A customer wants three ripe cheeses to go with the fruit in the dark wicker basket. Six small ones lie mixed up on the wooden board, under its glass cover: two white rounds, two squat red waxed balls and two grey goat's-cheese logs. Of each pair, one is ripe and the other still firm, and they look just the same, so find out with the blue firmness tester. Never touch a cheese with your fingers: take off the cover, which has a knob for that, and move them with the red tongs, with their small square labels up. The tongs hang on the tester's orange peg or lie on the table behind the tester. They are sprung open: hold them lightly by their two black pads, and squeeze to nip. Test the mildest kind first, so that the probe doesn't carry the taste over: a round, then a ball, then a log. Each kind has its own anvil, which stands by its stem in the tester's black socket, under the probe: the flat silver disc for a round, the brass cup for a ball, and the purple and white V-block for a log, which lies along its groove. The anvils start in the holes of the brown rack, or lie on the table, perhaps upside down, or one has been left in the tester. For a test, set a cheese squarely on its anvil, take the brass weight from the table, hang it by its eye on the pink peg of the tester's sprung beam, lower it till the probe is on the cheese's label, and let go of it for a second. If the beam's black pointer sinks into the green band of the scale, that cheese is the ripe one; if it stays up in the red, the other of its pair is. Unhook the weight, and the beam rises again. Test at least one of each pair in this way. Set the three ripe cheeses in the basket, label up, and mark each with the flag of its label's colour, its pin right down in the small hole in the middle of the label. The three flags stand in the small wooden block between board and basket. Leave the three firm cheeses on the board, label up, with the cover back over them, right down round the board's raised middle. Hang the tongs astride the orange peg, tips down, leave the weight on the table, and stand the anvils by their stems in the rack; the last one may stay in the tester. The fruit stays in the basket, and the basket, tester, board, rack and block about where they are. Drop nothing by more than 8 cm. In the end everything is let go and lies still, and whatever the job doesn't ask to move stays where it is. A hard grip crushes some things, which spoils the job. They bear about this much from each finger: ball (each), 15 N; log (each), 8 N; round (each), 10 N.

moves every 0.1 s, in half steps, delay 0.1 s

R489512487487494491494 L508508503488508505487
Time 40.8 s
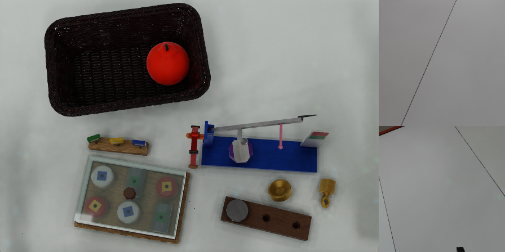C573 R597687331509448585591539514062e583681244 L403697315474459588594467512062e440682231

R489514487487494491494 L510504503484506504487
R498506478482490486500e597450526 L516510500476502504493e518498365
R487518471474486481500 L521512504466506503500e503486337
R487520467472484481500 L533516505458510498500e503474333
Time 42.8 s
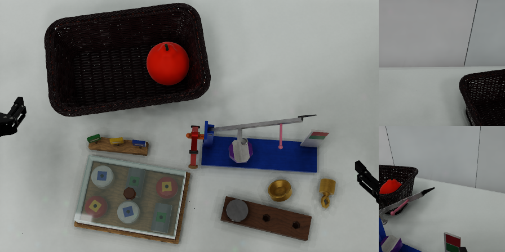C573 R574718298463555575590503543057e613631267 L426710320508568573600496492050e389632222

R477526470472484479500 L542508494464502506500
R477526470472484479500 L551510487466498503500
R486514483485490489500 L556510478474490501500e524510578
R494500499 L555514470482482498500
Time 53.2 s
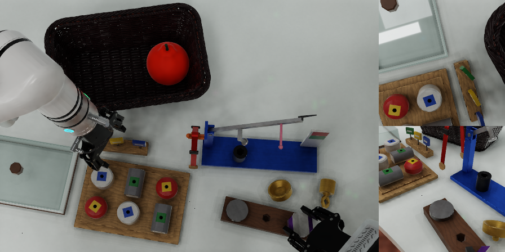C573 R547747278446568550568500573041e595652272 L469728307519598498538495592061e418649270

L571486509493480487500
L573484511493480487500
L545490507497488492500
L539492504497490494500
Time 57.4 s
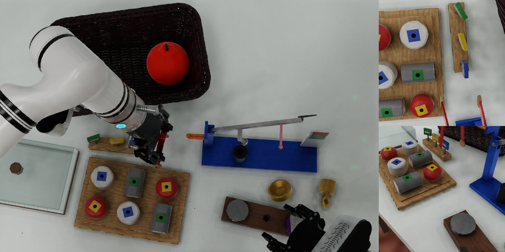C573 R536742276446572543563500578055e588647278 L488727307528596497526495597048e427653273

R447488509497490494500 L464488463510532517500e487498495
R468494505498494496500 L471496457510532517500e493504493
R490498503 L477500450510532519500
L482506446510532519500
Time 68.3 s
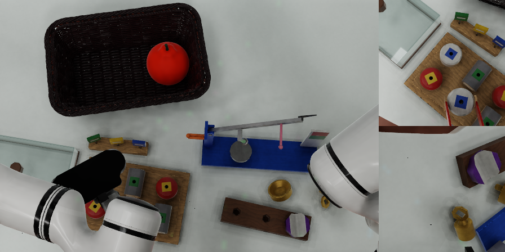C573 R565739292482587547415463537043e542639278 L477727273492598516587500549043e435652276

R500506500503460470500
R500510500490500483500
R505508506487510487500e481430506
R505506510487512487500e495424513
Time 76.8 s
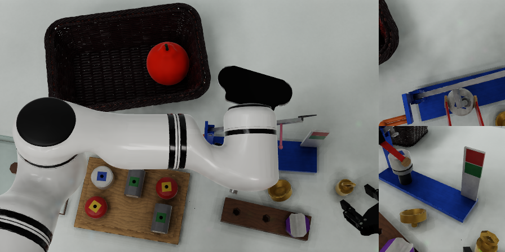C573 R574746288461570560585502552047e609643267 L521728300505598517595500470044e464638284

R506490497483508488500
R502484504485508487500
R502486502483508488500
R502486502483508488500
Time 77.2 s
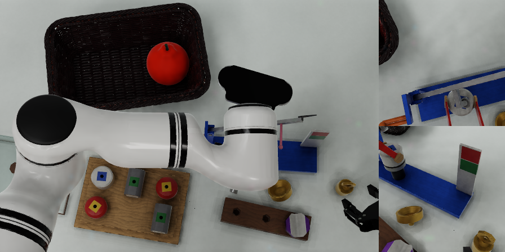C573 R575744287471580552588502547047e606634273 L521728300505598517595500470044e464637284

R502486502485508487500
R500490502489504493500
R498494504
R502498504
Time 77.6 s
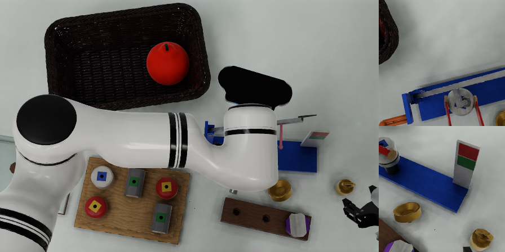C573 R574742287478587545590500543047e600627278 L521728300505598517595500470044e464637284

hold
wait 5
R495522513500506500500 L500500500500500500509
R489546525500514500500
R480558524498514500500
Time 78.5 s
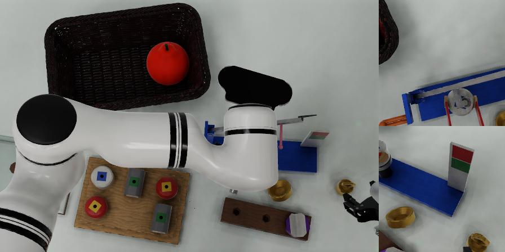C573 R575745290480586547592500540047e599628279 L521728300505598517595500470044e464637284

R480560520498512500500
R487536509498506500500
R490524499
R493522507
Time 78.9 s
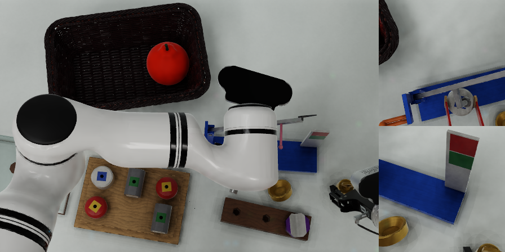C573 R572754295484587547594500533047e594635280 L521728300505598517595500470044e464637284

R492516503500500500460
R494506497500500500460
R496502496500500500466
R498502498500500502473
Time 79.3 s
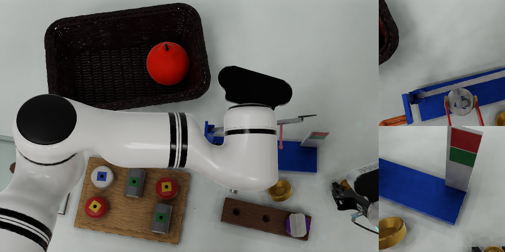C573 R572756296484587547594499533028e593637280 L521728300505598517595500470044e464637284

R498502498500500502473
R498502496498500500473
R498486496
R498472496
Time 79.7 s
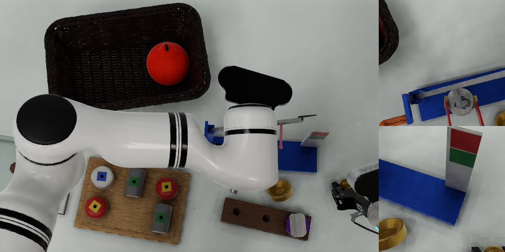C573 R572756295484587547595500533028e593637280 L521728300505598517595500470044e464637284

R501468506
R503474508
R503478506
R502482504
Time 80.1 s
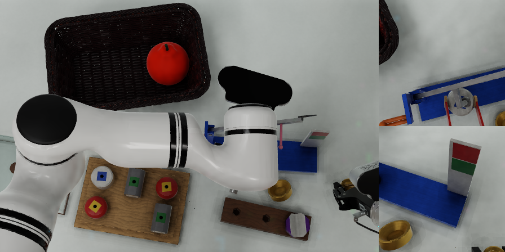C573 R571751295484587546595500533028e593632281 L521728300505598517595500470044e464637284

R501484506
R500486504
R500486504
R500486504
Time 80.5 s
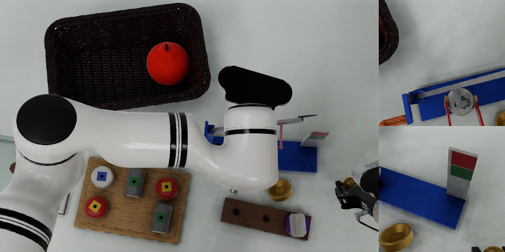C573 R571748295484587546595500533028e594630281 L521728300505598517595500470044e464637284

R500490504 Le502490502
R502494504 Le502490502
R500496504
R498498504
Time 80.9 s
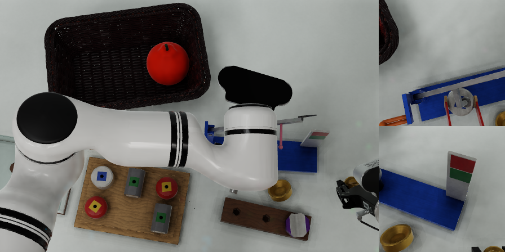C573 R572747295484587546595500533028e594628281 L521728300505598517595500470044e465636284

hold
hold
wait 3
R476484504 L500478500
R452470507 L500454500
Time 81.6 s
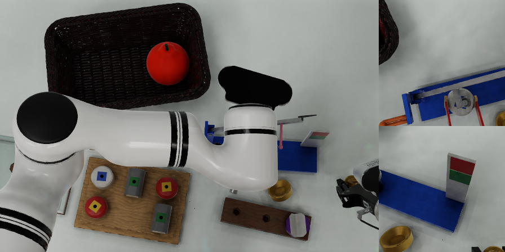C573 R571746295484587547595500532028e592628282 L521727300505598517595500470044e464635284

R437462510 L494456481
R441464508 L484470459
R441464510 L465488457498506500490
R443464508500496500490 L449500469498510500490
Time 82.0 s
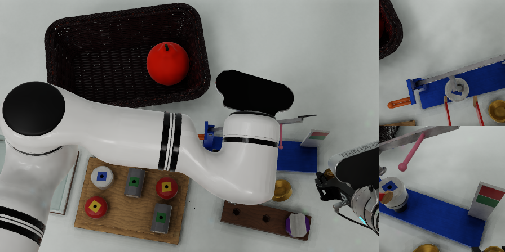C573 R559739297484587547595500532028e582622285 L519720294506598517595500469043e462631286

R443464508e418460508 L436506480500510502486
R442466506e361452500 L436506484500510502489
R442468506 L440506488500510500508
R448472505502492498490 L451506491500508500509e445512496
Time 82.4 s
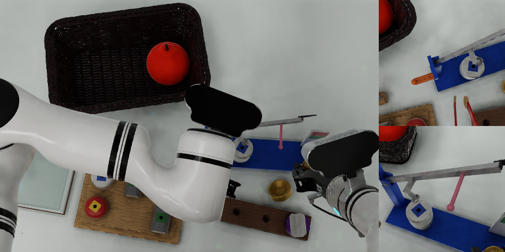C573 R548731299484587547595501531028e564613285 L507720289507599516592500461037e451632286

R460476504502492498490e383470458 L461506494500506500506e457512494
R480488500500494498490e422484468 L478504496
R482492498500494496490 L479504496
R484490498 L481502496500504500500
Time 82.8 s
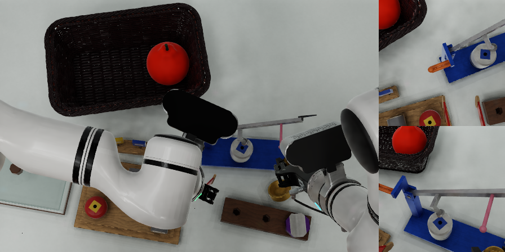C573 R541727300483587547594501534028e542607279 L500721288507599516590500457046e443633286

R482488504 L479502496
R488492503e461492476 L484502498500502500500
R490494501e459496474 L486504497
R490494499 L488502497500502500500
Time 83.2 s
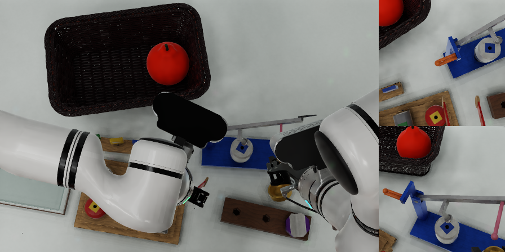C573 R538725300483587547594500533028e536604275 L497721287507599515589500455046e440633285

R492494501 L488502497
R492494501 L488502497500502500500
R492494503e463502472 L490502497
R496496504e467504475 L496502498
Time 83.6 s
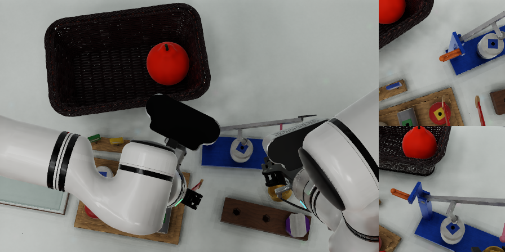C573 R536724300483587547594500534028e533603272 L495721286508599515589500454046e437633285

hold
hold
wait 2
R503500510
R502498520
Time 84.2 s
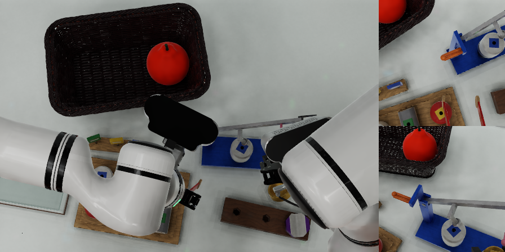C573 R536724301483587547594500534028e529603269 L494722286508599515589500454046e437633285

R501496528
R503498532e491502495
R511516525e486528497
R511536513
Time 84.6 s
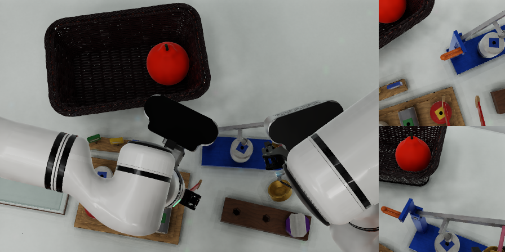C573 R537724307483587547594500533028e530604270 L494722286508599515589500454046e437633285

R518552500
R522552496
R513538493
R508530495
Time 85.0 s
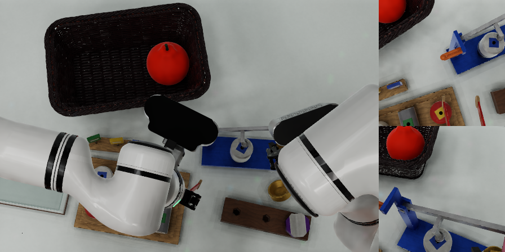C573 R540733308483587547594500534028e530613273 L494722286508599515589500454046e437633285

R506528499
R506528497
R504524496
R504518498
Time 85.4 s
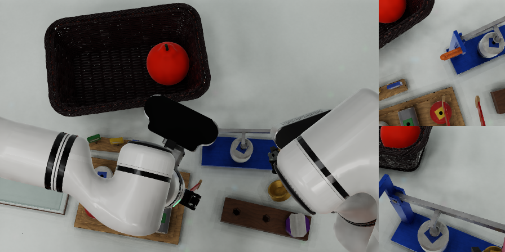C573 R541738308483587547594500534028e531619274 L494722286508599515589500454046e437633285

R502510498
R502510500
R502512500
R502512498
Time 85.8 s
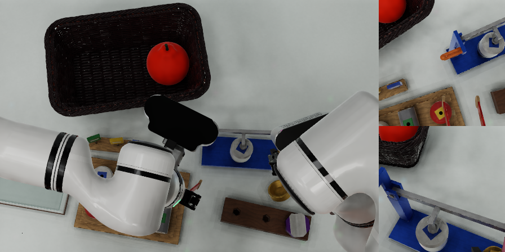C573 R541741308483587547594500534028e531621274 L494722286508599515589500454046e437633285

R502512498
R502510500
R500506500500500500514e511504509
R500502500500500500513e511500507
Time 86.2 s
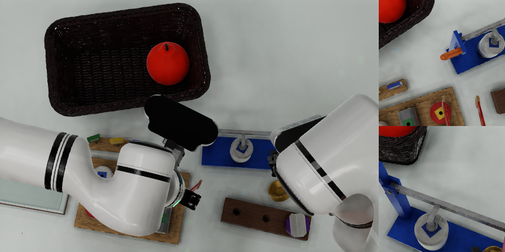C573 R541743307483587547594499535028e531623274 L494722286508599515589500454046e437633285

R502500502500502502510
hold
hold
hold
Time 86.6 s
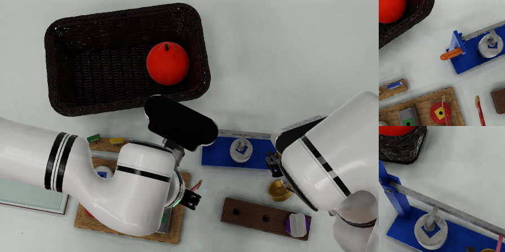C573 R542743308483587547594500535039e533624275 L494722286508599515589500454046e437633285

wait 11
R498514500
R498530498
R501524494500500498461
R505512493498500498461
